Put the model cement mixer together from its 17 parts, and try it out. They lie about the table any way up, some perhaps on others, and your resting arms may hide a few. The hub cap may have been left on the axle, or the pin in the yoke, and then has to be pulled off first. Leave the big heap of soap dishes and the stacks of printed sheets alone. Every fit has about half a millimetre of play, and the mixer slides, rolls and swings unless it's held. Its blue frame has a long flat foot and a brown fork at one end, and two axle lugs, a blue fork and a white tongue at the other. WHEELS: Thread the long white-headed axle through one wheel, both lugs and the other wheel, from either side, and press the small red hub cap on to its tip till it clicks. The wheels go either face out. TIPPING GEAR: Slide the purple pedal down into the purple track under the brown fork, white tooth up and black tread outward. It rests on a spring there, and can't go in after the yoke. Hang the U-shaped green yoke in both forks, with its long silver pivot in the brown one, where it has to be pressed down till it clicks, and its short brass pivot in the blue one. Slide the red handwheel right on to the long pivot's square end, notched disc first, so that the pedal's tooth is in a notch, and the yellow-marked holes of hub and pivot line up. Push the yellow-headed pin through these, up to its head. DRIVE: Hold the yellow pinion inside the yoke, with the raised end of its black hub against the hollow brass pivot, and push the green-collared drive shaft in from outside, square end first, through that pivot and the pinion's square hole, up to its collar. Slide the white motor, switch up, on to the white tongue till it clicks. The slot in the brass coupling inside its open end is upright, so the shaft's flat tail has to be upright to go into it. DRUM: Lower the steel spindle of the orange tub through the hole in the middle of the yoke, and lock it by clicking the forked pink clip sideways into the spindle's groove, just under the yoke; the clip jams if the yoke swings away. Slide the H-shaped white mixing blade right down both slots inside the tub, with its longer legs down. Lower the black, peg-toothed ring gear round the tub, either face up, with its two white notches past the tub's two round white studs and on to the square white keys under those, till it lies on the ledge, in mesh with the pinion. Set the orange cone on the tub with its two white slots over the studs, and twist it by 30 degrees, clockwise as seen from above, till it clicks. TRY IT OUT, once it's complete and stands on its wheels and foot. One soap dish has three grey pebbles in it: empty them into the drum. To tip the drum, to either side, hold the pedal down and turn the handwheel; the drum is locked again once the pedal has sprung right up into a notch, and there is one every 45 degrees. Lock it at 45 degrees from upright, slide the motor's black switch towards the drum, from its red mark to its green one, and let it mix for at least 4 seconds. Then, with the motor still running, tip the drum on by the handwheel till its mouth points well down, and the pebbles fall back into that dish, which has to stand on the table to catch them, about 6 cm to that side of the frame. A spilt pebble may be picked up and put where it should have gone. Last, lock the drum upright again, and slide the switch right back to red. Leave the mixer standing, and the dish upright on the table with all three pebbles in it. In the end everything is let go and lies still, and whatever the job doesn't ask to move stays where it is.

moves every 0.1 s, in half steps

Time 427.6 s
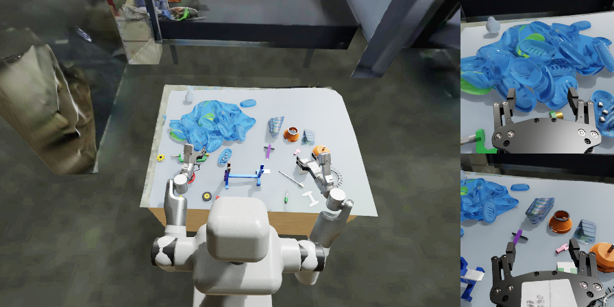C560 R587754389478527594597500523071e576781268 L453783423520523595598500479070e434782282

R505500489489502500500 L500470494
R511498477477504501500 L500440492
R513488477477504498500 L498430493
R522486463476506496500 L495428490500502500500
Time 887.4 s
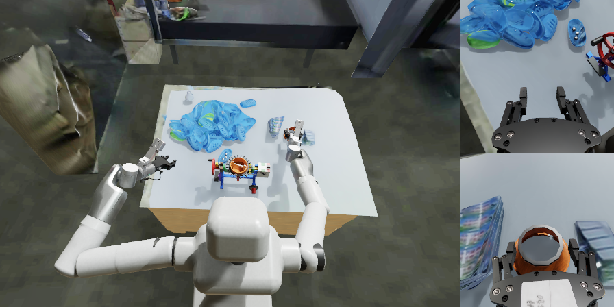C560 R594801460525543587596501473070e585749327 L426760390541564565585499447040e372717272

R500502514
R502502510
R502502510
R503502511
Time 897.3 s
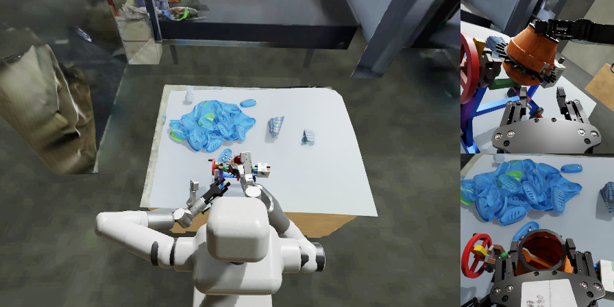C560 R509759387483541590598501517062e571779291 L492776368575489566553450431040e382735306

R500506500
hold
hold
R500502500499500499514
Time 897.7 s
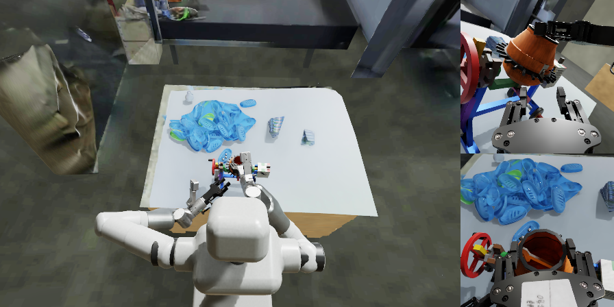C560 R509760387484541590598501517062e572779291 L492776368575489566553450431040e382735306

R500500497499500499510
R499500499500500500508
hold
R500500500500484500500
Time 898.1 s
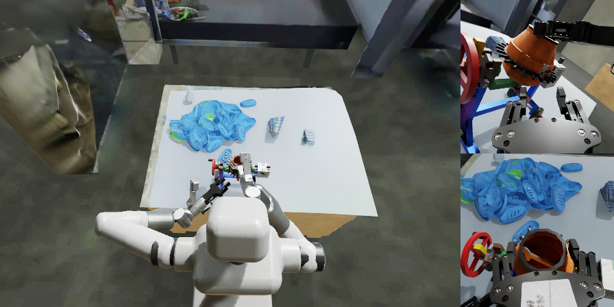C560 R508760387481541589598502520070e573779291 L492776368575489566553450431040e382735306

R500500500500470500500
R511496502503466497500
R510496504503466497500
R510496504501466496500
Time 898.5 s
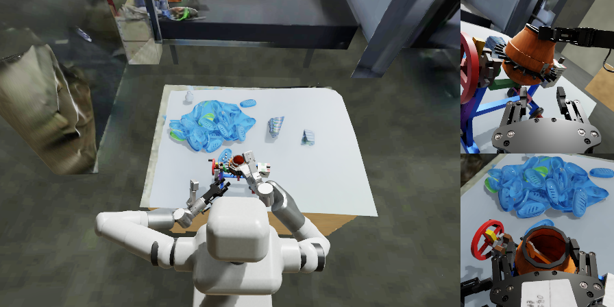C560 R508760387459541582590501544071e590771292 L492776368575489566553450431040e382735306

R510496504500466497500e594432514
R509496505501466499500e587428513
R510498507503466497500
R509502505501482496500
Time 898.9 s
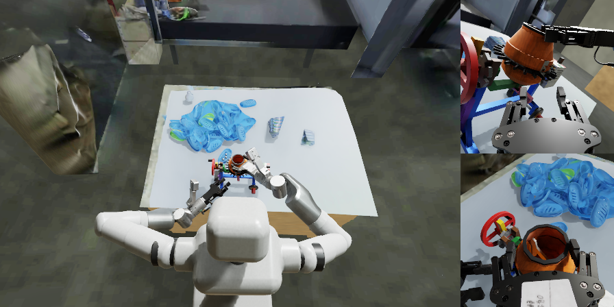C560 R508760387442541570577501564071e605760294 L492776368575489566553450431040e382735306

R507502504
hold
hold
hold
R499496504496494502500
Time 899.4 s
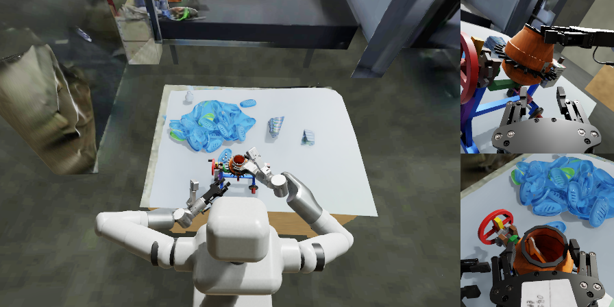C560 R509760387441542569576501565071e606758295 L492776368575489566553450431040e382735306

R497496509490488502500
R503496514490490502500
R503496511493492502500
R504498507496496502494
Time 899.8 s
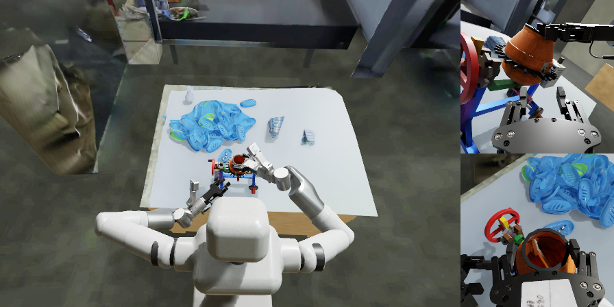C560 R508759388435545562571506570070e606756298 L492776368575489566553450431040e382735306

R503498506500500500494
R500500503500500500493
hold
R501500501500500500485e507490504
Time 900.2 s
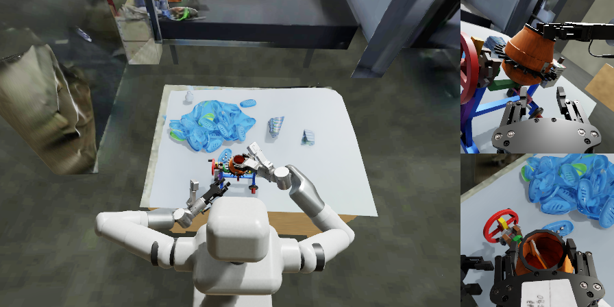C560 R508759389435545562571506570063e607755298 L492776368575489566553450431040e382735306

R500500500500500500486e506490503
R501502501500500500489
R501502501500500500489
R501502501500500500489
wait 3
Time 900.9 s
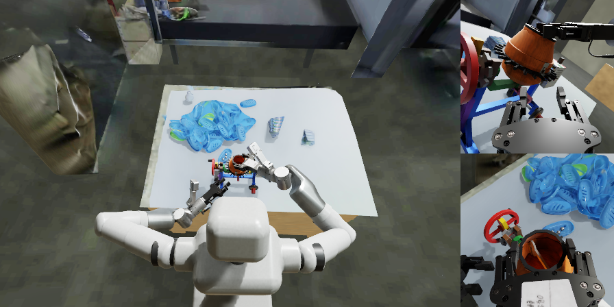C560 R508759389435545561571506570062e607755298 L492776368575489566553450431040e382735306

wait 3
R501500501499512499490
R501500501499524499490
R499500499500526497490
R497500497501526499490
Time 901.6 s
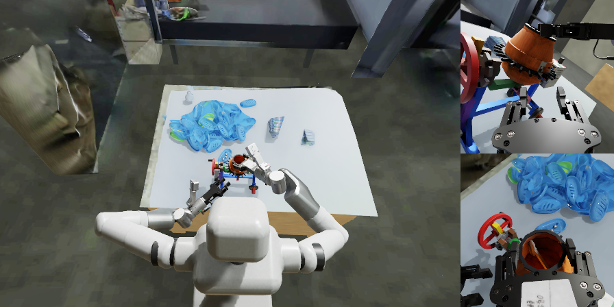C560 R509759389446546571581505559062e602760299 L492776368575489566553450431040e382735306

R499500499500528500490
R497502497499528499490e461528510
R496500496499526499490e462522514
R496500496499524499490
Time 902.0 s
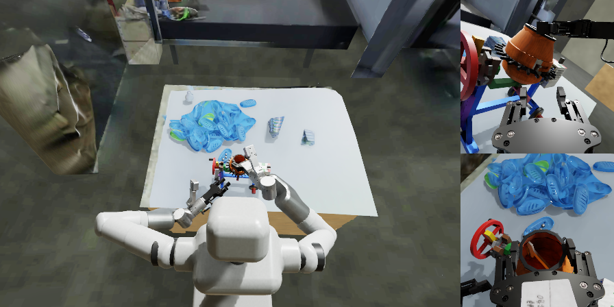C560 R509759389462547580591504541062e593767300 L492776368575489566553450431040e382735306

R494500497500524500490
R494500497500526500490
R493502496500526500490
R494502497500526500490
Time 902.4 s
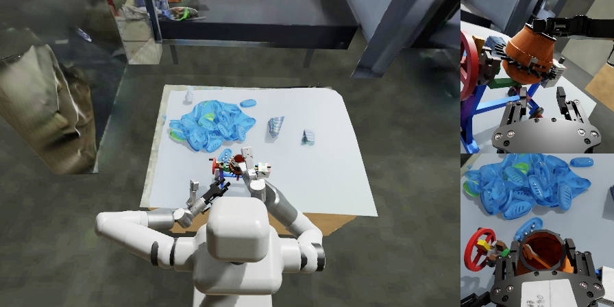C560 R509759389479546586597502522062e580773301 L492776368575489566553450431040e382735306

R494502497497526500490
R494500497497526500490
R494502497497516503490
R497504497497506506490
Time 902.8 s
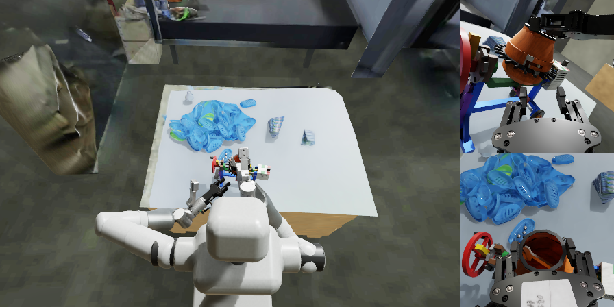C560 R509759389492547588600502509062e562780295 L492776368575489566553450431040e382735306

hold
hold
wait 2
L499492501512508508500
L494482503523514516500
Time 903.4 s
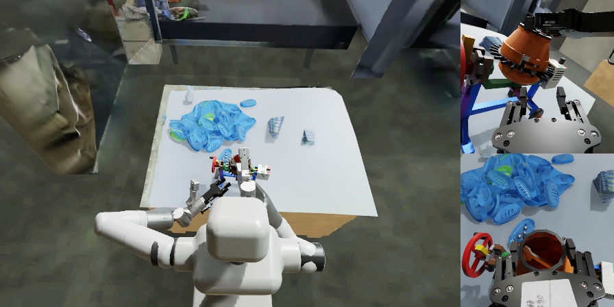C560 R509759389491547588600503508062e561780295 L492775367578488562551456427040e382734305

L482476513529514519484
L476474516529514516484
L469474521527516518489
L465476522529516519500
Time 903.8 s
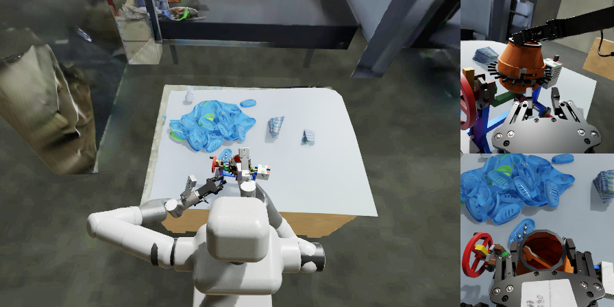C560 R509759389491547588600503508062e561780295 L488770369586487549546477414025e379729304

L460474528532514519500
L458478530529514519500
L456480532529514519500
L453482532530514518500
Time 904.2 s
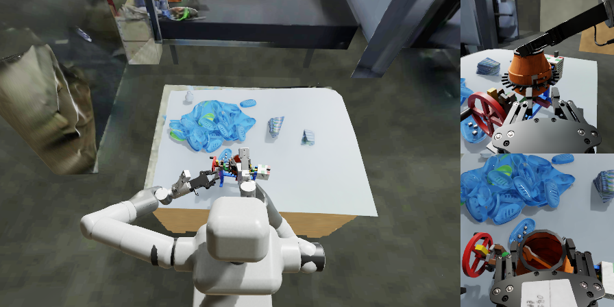C560 R509759389491547588600503508062e561780295 L480767373593490536536501407025e378724303

L453488532530514518500
L456492532529514519500
L458498532529516519500
L463500531530516518500e509510517
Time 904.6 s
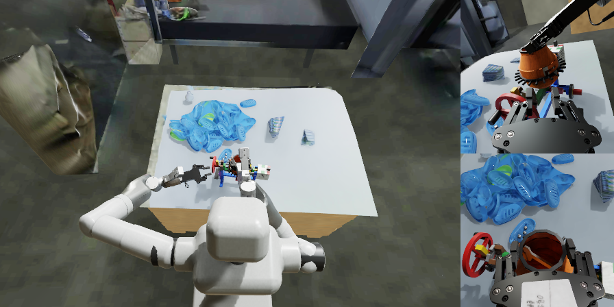C560 R509759389491547588600503508062e561780295 L471766378597497523523524406025e379723305

L467510532530514518500e512516519
L470516529527514518500
L477526525527516518500
L482530525529516516500
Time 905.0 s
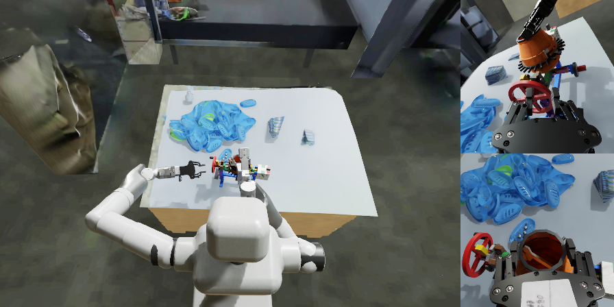C560 R509759389491547588600503508062e561780295 L465771383599506512508545411025e381726310

L492540520526516516500
L499542516523514516500
L502532510517510511500e519528515
L505524510513506507500e513530507
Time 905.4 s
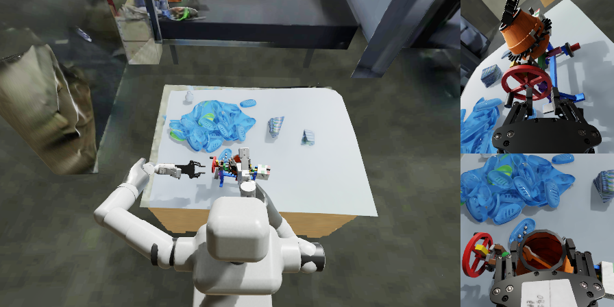C560 R509759389491547588600503508062e561780295 L464778385599515505495558419025e385730315

L506524505510504504500
L509520503509504503500
L506514503506504503500
L506512503506502503500
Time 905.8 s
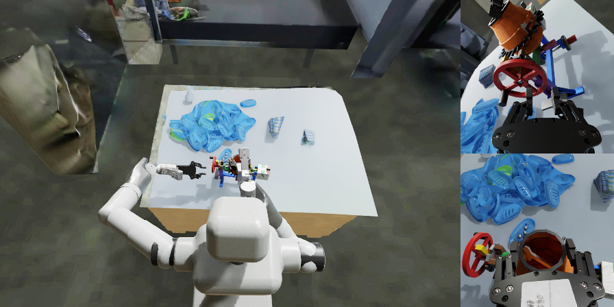C560 R509759389491547588600503508061e561780295 L465782385598518503491562422025e387733316

L506514503506502503500e507522498
L507512501504504501500e510526498
L507514501504504501500
L504508501
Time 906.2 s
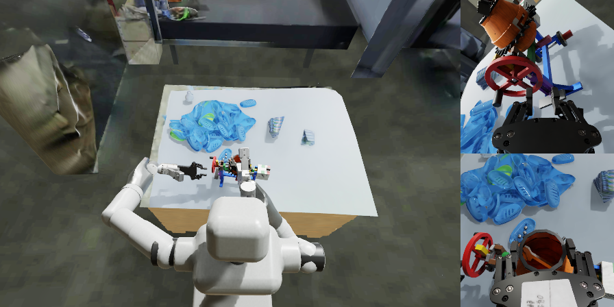C560 R509759389491547588600503508061e561780295 L466785385598520501488564424025e389736316

hold
hold
L503498503
hold
hold
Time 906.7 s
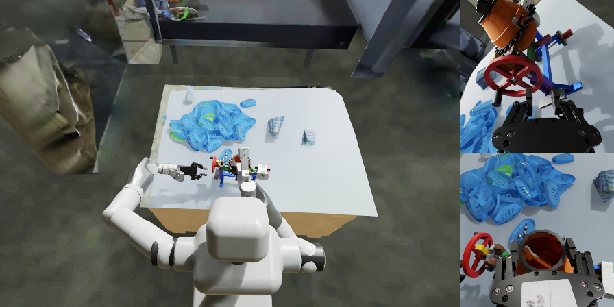C560 R509759389491547588600503508061e561780295 L466785385598519501488565425025e389737316

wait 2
L518502501504500498500
L533504500507500498500
L531504496506500497500
L525504499
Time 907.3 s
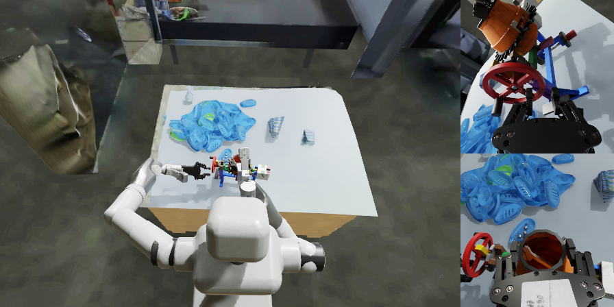C560 R509759389491547588600503508061e561780295 L471786386598518502489568427025e390738316

L523506499
L523504499e508522494
L518504498e507522493
L516502498
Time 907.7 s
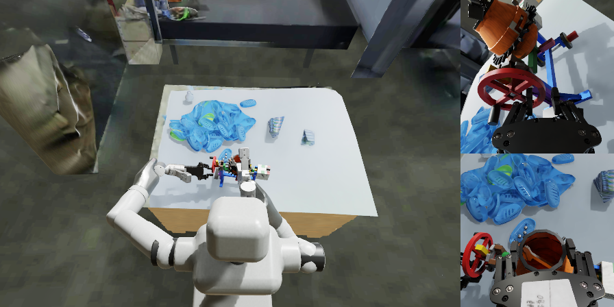C560 R509759389491547588600503508061e561780295 L475787386598518502489568427025e391741316

L514502500
L514502500
L511502500500500500491
L507502498500500500491
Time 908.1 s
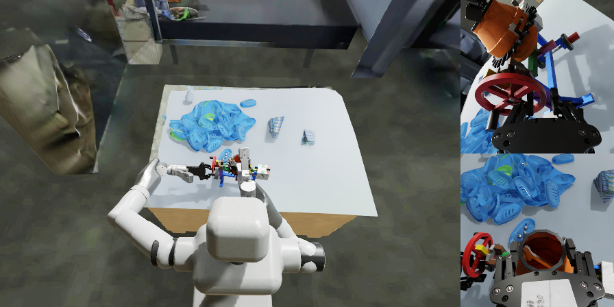C560 R509759389491547588600503508061e561780295 L477787386598518502489568427020e392742316

L506502500500500500488e504516493
L504502498499500501492e504516493
L504502498500500500486
L501502499500500500489
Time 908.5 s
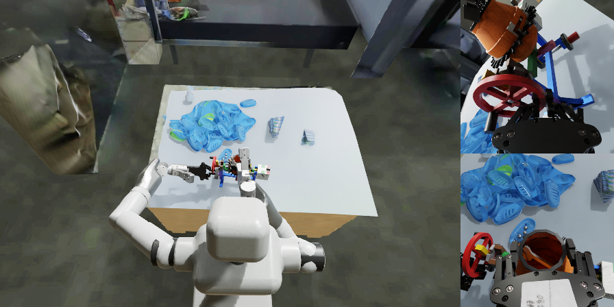C560 R509759389491547588600503508061e561780295 L477787386598519502489568427009e392744315

L500500500500500500492
L501500499500500500492
L501500499500500500492
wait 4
R500500500500504500490
R500500500500506500490
R500500500499508499490 L500500497500498500492
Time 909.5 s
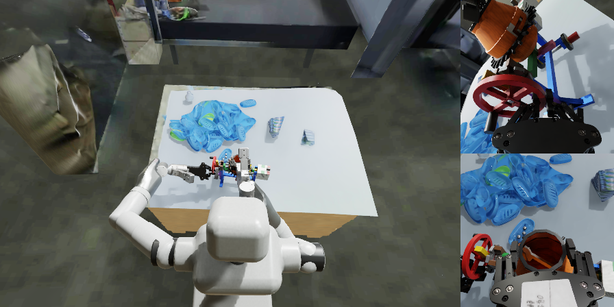C560 R509759389494547588600502506061e559780294 L477787386598519503489568427009e392744315

R500500500500510497490e456506480
R500500500500510500490 L501500496
R500500500500508500490 L501500496500498500493
R500500500500508500490 L501500496e497510486
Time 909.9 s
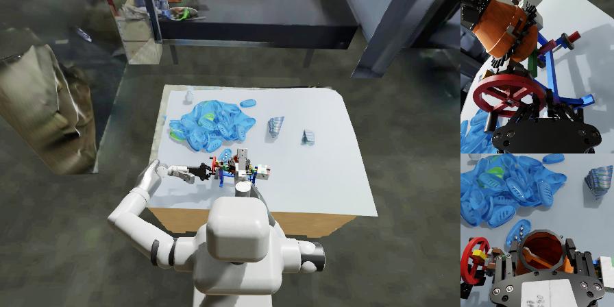C560 R509759389500547588600502500061e551781291 L477787385598519504490568427009e391744314

R500500500500510500490 L501500496500498500492e498512484
R500500500500506500490
L501500496
hold
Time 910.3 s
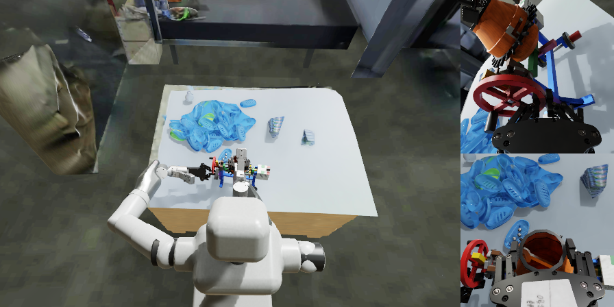C560 R508759389502547588600502496062e548781289 L477787385598519506491568427009e391745312

hold
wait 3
R503500500500500500514 L499500499500500500514
R503500500500500500510 L494500500500500500510
R503500500500502500507 L494500503500500500507
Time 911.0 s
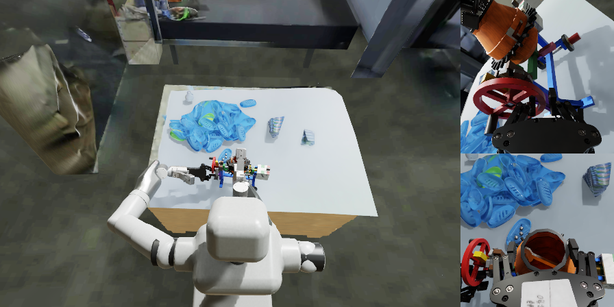C560 R508760389501548588600502497069e548781289 L477787384598518505491568427018e391745312

R509496503 L492502506
R509496503 L495500506
R510496504 L496500504
R510496504 L496500504
R509496503 L495502506
R509494503 L495502506
R509494503 L495502506
R510496504 L495500506
R510496504 L495502506
R510496504 L495502506
R510496504 L495500506
R510496504 L497500506
R510496504 L497502506
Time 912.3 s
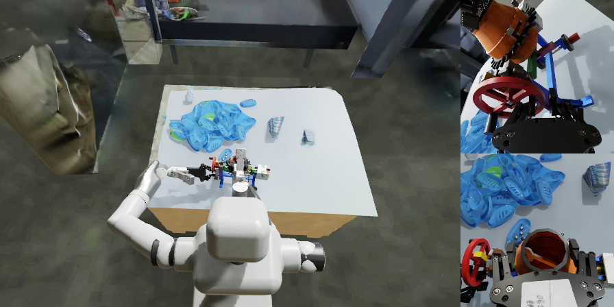C560 R508760389502548588600502497070e547781289 L477787384598518505491568427018e391745312

R509496503 L495502506
R507496501 L495500506
R504496501 L495500506
L495500506
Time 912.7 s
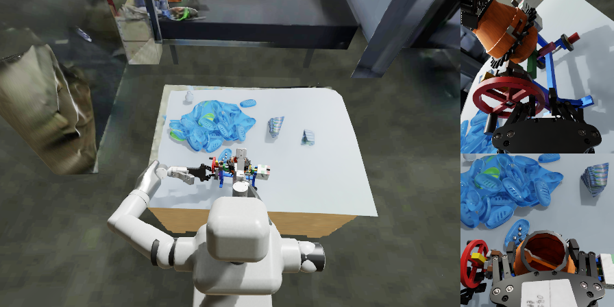C560 R508760389502547588600502496070e547781289 L477787384598518505491568427018e391745312

L495500506
L495502506
L496502504
L497502503
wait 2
R500478500500484500500 L472494501
